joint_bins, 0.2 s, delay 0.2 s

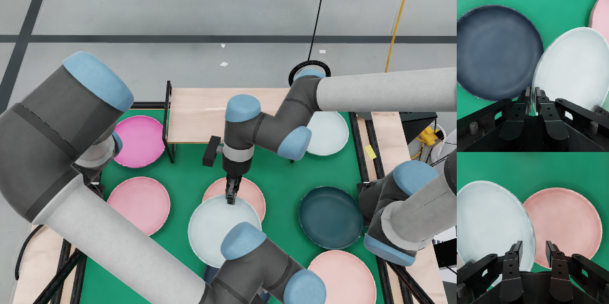R joints -208 -86 123 -119 -68 -18, 1 -2 142, -39 7 -92, 89 -21 -40, 34. L joints -217 -66 93 -93 -84 104, -173 -44 139, 32 27 -91, 70 57 42, 6. Camera -288 18 1018, 43 -1 -90, -1 -100 1

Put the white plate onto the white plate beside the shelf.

128 128 128 128 128 128 92 128 128 128 128 128 128 0
